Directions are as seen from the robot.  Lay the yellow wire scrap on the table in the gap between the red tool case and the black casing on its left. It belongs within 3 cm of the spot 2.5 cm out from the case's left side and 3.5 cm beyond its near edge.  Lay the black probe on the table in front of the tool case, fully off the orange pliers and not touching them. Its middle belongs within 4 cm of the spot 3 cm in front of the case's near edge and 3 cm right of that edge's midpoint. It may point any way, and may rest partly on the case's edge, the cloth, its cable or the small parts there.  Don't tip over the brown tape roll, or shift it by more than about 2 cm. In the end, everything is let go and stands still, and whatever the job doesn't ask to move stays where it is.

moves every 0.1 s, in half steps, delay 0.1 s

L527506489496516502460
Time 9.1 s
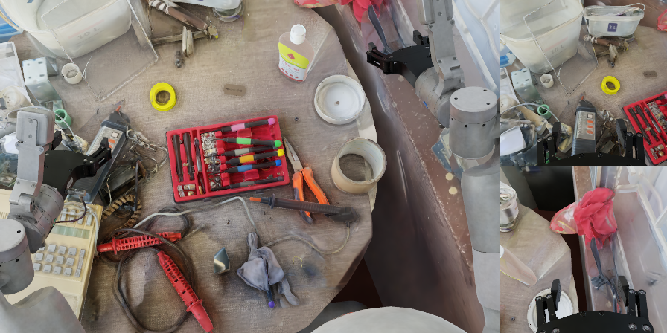C573 R559736376477559577596499529071e595727254 L431737332514558580599496486071e455730216

L553512476492530501460
L562516471489536505460
L562514471489536505469
L564514471491536505480e433474474
L562516471491536507491e428470476
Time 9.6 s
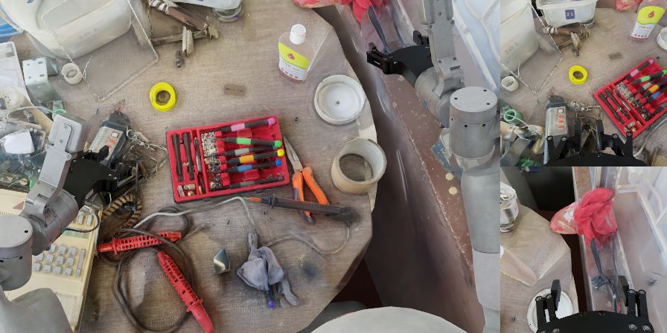C573 R559736376477559577596499529071e595727254 L445739326533564570592495460015e446727212

L560520467489536509500
L564516469491538507500
L562514471493538507500e439466503
L560514471493536507500e435462507
L556518470493536511500
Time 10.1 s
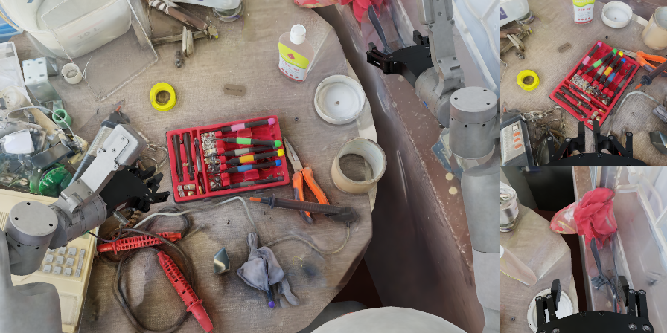C573 R559736376477559577596499529071e595727254 L462743319550570551574496432010e431720211

L562516473493536509500
L562514473495536509500
L560514473495536509500e454462535
L560514473497536510500e451458541
L554518472496536514500
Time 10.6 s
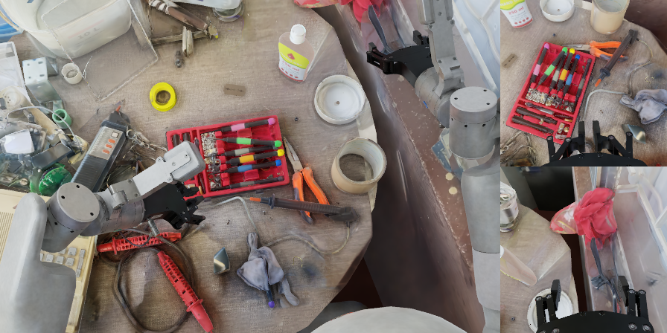C573 R559736376477559577596499529071e595727254 L478747311557577529548497412010e421713218

L560514471497536512500
L562512473499538510500
L561512475499538510500e487476561
L563512475499536510500e488472565
L555514476501536512500
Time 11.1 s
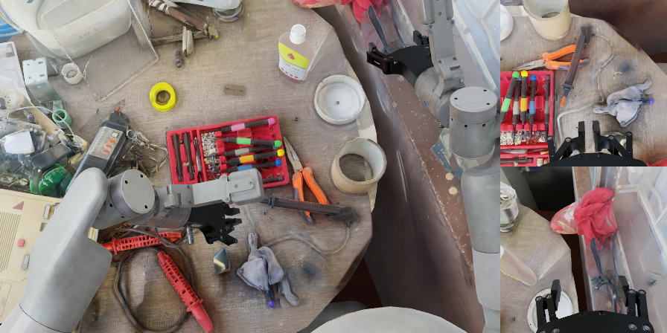C573 R559736376477559577596499529071e595727254 L494751303556582508517498401010e418708231

L559512475501536510500
L564514473503536510500
L565518473503536510500e518482571
L561530475501530508500e517480564
L546544483503524510500
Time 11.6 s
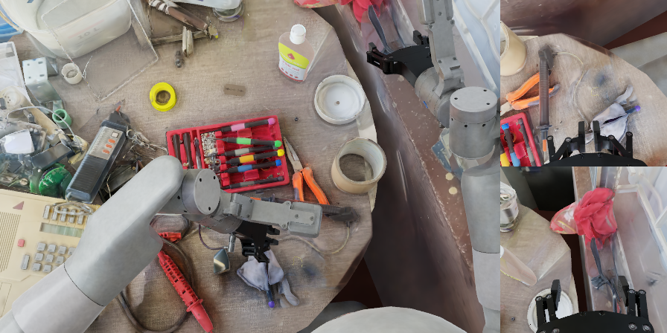C573 R559736376477559577596499529071e595727254 L510755296548587492486499401010e422706246

L542546483503520508500
L527526489502512504500
L517526494502504504500e503484525
L514532498e499480526
L507534495502504504500
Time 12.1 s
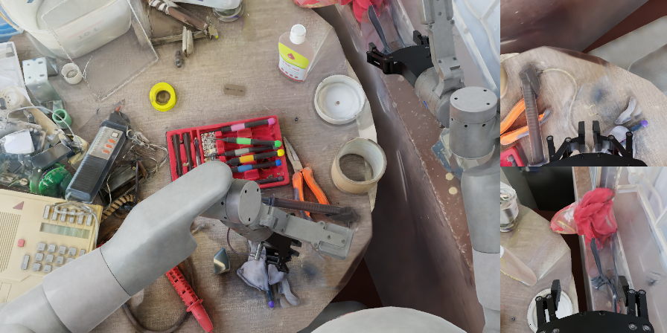C573 R559736376477559577596499529071e595727254 L518764293543590489474500403010e426705254

L506526497
L508520497500502502500
L508518497e504488519
L506514499e502482520
L500512502502500504500
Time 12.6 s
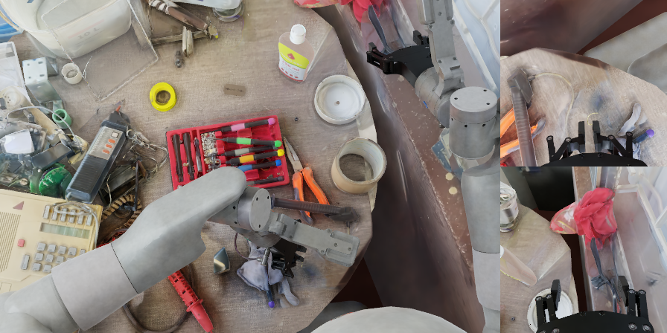C573 R559736376477559577596499529071e595727254 L520770292541590488473500404010e427704257

L502514500
L506512499
L504512498500502502500
L502508498e501490512
Le499490510
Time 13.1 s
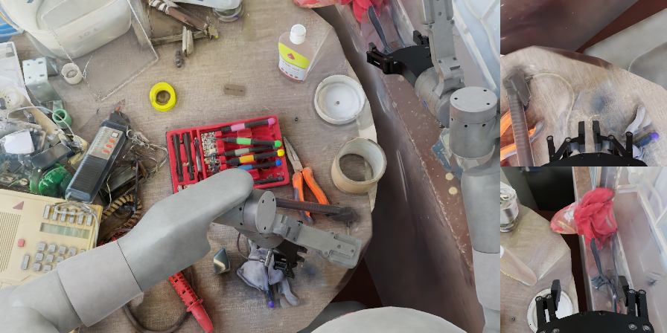C573 R559736376477559577596499529071e595727254 L521773292540591489472500404010e428703259

L498500504
hold
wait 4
L500506498
L500512498500502500500
L502514498
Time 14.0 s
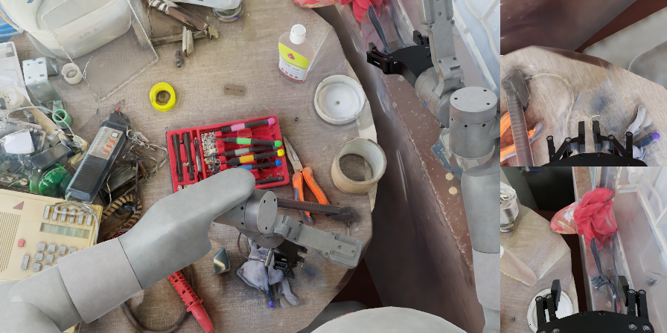C573 R559736376477559577596499529071e595727254 L521773292539591488472500404010e428702260

L504512498500504500500
L504512496
L502512496500504500500
L502508498e499490510
L504508498e499490510
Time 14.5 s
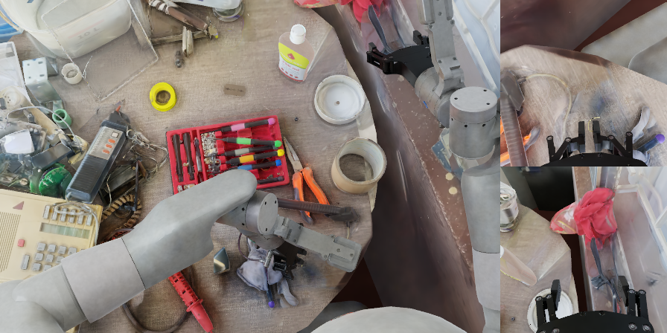C573 R559736376477559577596499529071e595727254 L521776291539591487469500405010e429702260

L502508502
L502510498
L502508498
L502508498
L504506498
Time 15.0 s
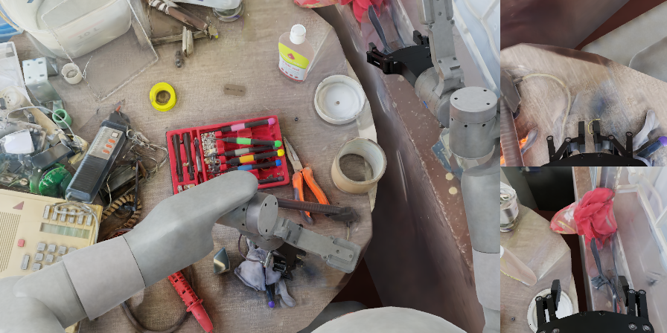C573 R559736376477559577596499529071e595727254 L521779291538592487469500405010e429702261

L504508498
L502508498
L502508498
L500500500
hold
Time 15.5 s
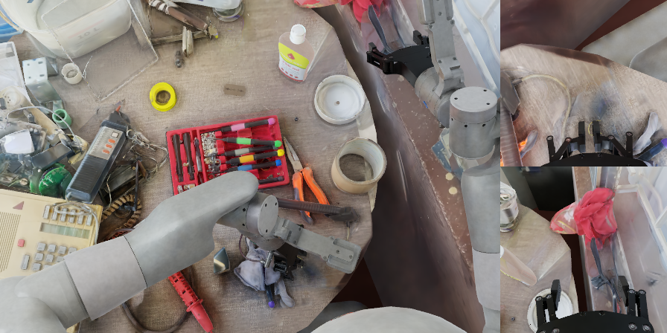C573 R559736376477559577596499529071e595727254 L521779291539591487469500405009e429702261

L500498500
hold
hold
L502494498
L506490499
L508494499
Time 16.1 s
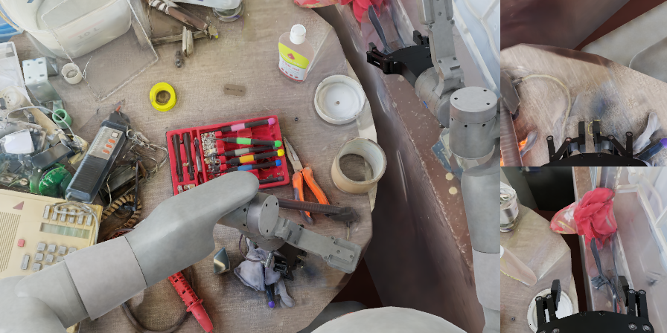C573 R559736376477559577596499529071e595727254 L521779291538592487469500405009e429702261

L510498499
L506502499
L502506500
L502506500
L502502498
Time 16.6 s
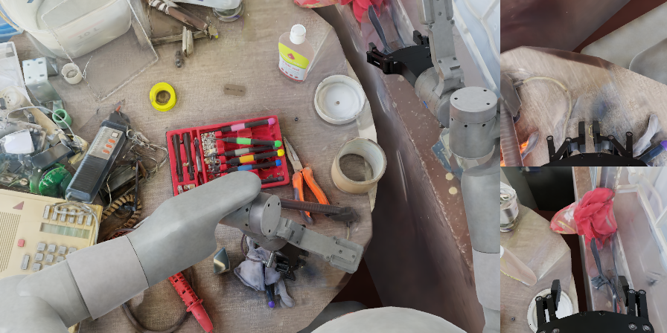C573 R559736376477559577596499529071e595727254 L522779291538591487469500405009e430702262

hold
hold
L496508496500500500495
L489516493500500500495
L489512493500500500495
L490508499
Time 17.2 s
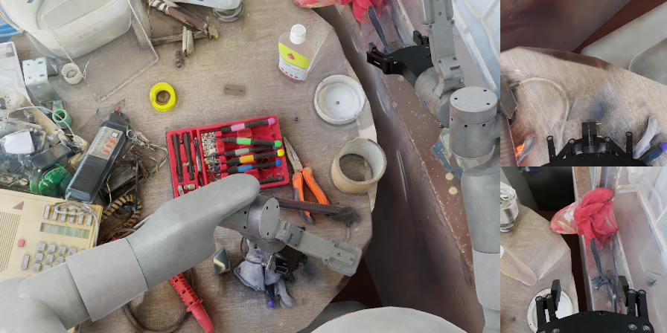C573 R559736376477559577596499529071e595727254 L522780291539591487468500405001e429702261

L491474505
L493442509
L492426515
L482432514
L485462510
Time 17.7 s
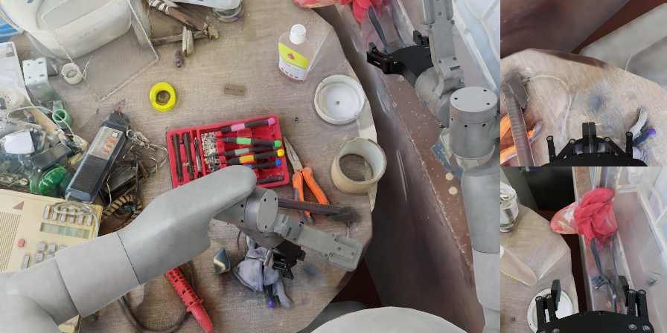C573 R559736376477559577596499529071e595727254 L520770291538591487469500405000e427699262

L495486506
hold
hold
L474492515500494500500
L448486528500490500500
L433484539500486500500
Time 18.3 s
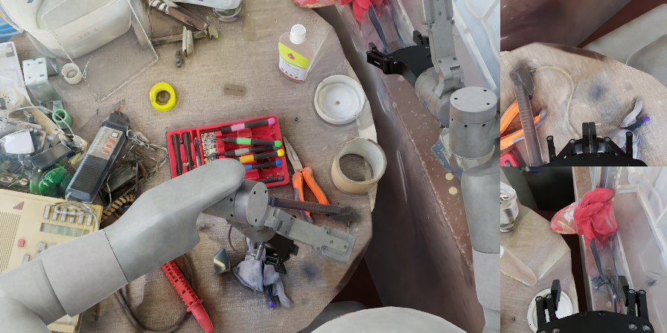C573 R559736376477559577596499529071e595727254 L516766294539591488471500404000e424696261

L457490525500490500500
L457494525502490502500
L446494530502490502500e473470489
L433492539502486502500e469464486
L453496527502490502500
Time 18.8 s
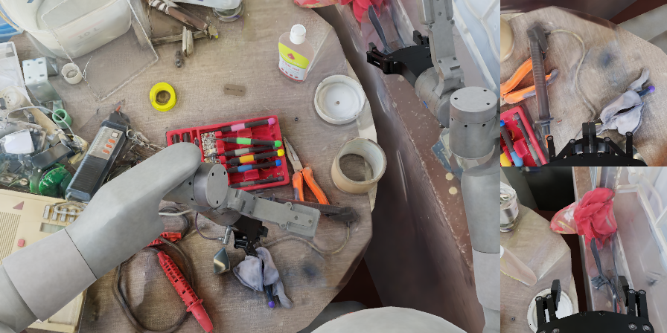C573 R559736376477559577596499529071e595727254 L502764301539592492480500402000e417691257

L455500523500490504500
L444502530500488504500
L431502538501486506500
L455500525502490504500
L457500525502490504500
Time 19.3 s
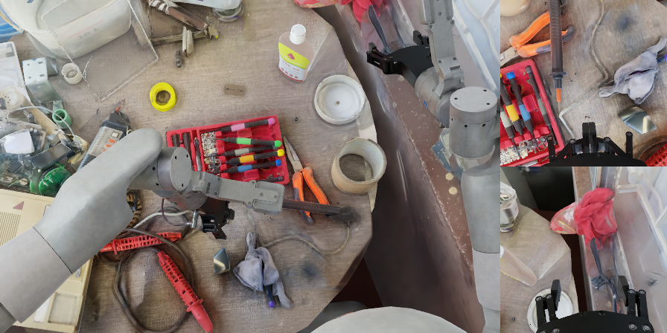C573 R559736376477559577596499529071e595727254 L489764308536593496490500401000e412687254

L444502532502488504500
L431502538501486506500e486476496
L457500525500490504500e492478501
L455502525500492504500
L444502530500490504500
